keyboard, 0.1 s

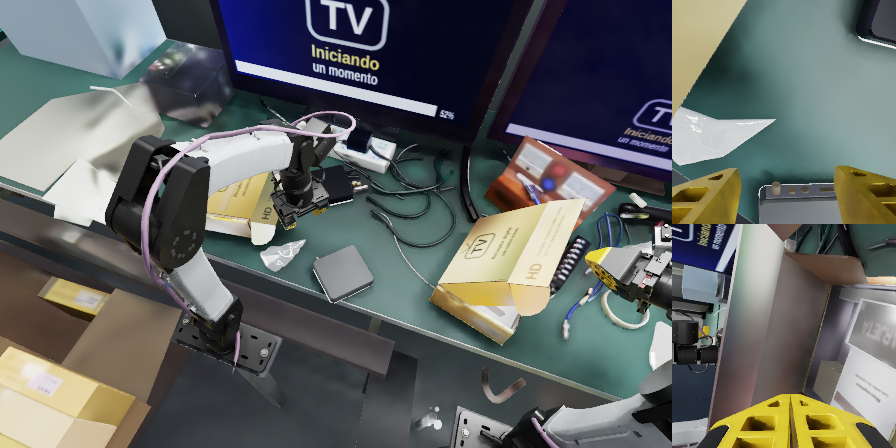R 424 532 285, -59 38 72, 48 87 -7, 0. L -73 657 459, 2 100 9, 87 -6 49, 49. Camera 750, 0 83 56, 100 0 0

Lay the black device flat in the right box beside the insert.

L> d3 f3 s1 k1
